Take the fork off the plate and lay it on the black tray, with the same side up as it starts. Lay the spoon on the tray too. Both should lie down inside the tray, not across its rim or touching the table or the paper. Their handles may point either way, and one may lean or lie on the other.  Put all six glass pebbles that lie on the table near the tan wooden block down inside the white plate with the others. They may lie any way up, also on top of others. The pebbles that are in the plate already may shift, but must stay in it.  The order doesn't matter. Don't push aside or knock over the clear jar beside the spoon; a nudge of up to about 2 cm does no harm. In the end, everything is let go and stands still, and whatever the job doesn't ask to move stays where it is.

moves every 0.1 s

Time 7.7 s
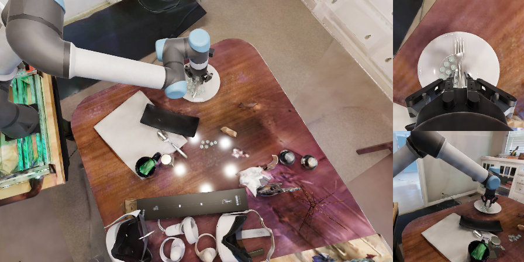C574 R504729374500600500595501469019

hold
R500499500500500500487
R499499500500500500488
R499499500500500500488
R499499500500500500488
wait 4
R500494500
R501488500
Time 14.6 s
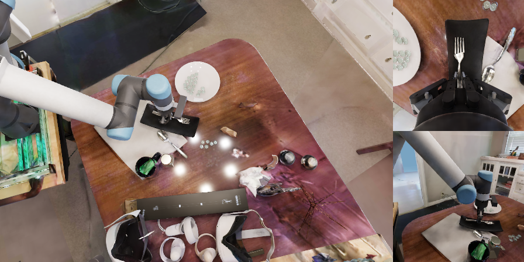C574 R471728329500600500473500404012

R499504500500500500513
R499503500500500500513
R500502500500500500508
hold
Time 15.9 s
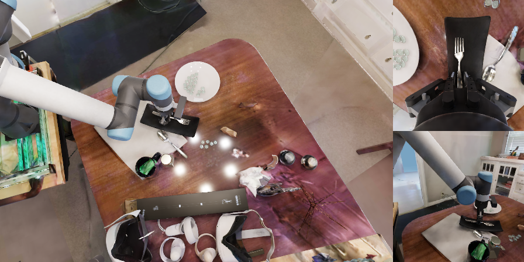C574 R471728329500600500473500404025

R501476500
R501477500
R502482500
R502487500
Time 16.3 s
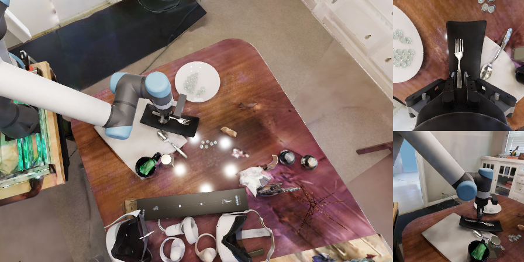C574 R471724329499600500473500404025

R501491500
R501494500
R501495500
R501496500
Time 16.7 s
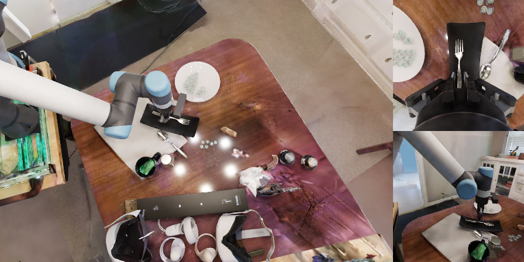C574 R471723329500600500473500404025

R501497500
hold
hold
hold
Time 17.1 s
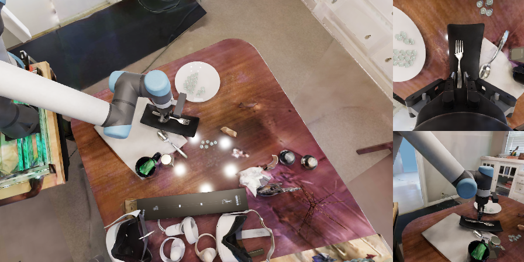C574 R471722329500600500473500404025

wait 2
R502501491499504501500
R507499468497513502500
R511496439494525504500
R513494412491535505500
R512493401489540506500
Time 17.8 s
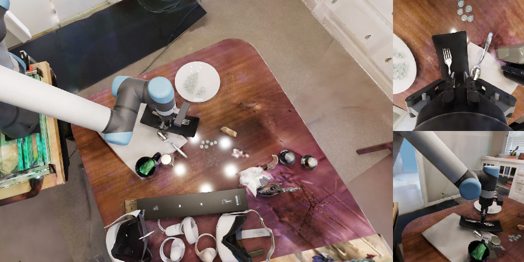C574 R474720318498600496457496410025

R509494410490535506500
R505497435493526504500
R502500459496516503500
R500502478498509502500
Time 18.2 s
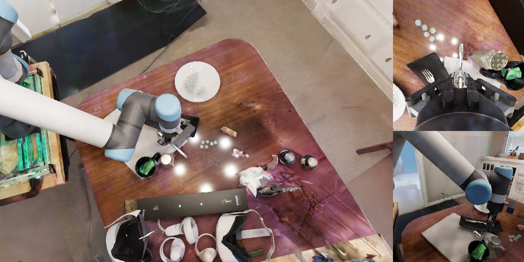C574 R476718300493599491437488423025

R499503489499504501500
R498504495
R498504497
R499504499
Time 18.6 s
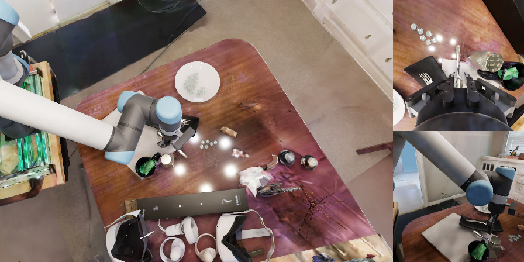C574 R475718298492599490435487425025

R499503500
R499502500
hold
hold
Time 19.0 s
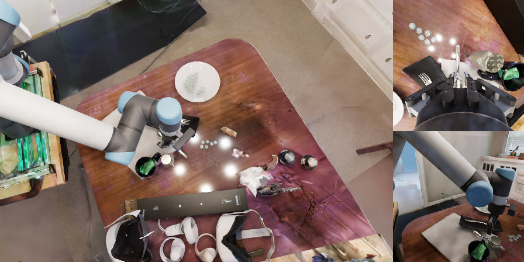C574 R475719298492599490435487425025

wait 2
R500506500
R500511499
R500515498
R500517498
R500518498
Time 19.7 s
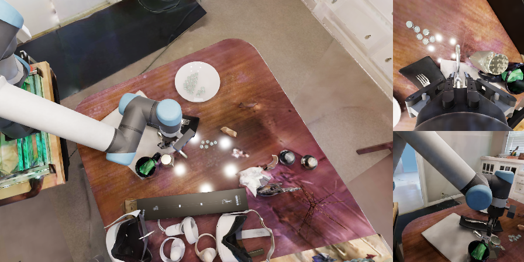C574 R475722298492599490435487425025

R500517498
R500516498
R500515498
R500513498
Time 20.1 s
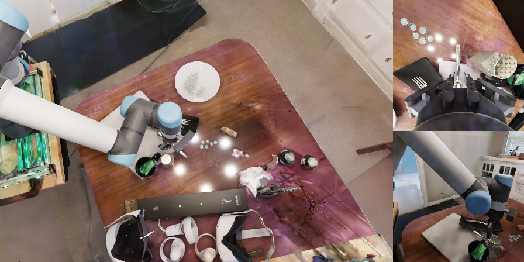C574 R475726297492599490435487425025

R500512498
R500511498500501500500
R500509499
R500508499
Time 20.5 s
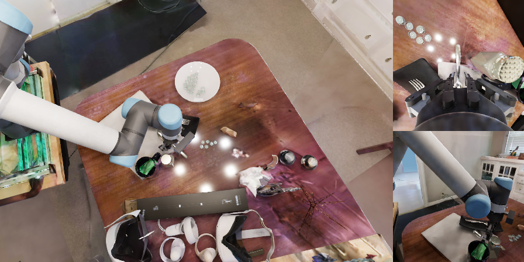C574 R475729297492599490435487425025

R500507500
R500507500
R500506500
R500506500
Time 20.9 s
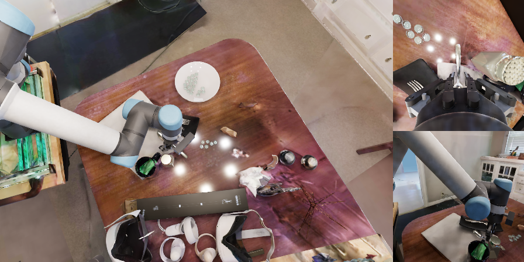C574 R475730297492599490435487425025

R500505500
R500505500
R500505500
R500505500
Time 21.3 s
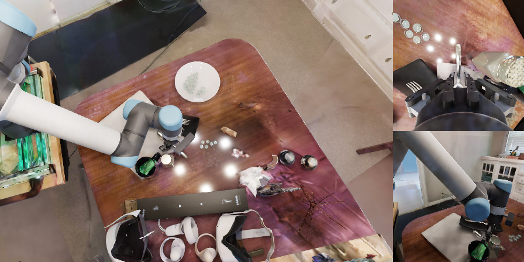C574 R475731297492599490435487425025

R500505500
R500505500
R500504500
R500504500
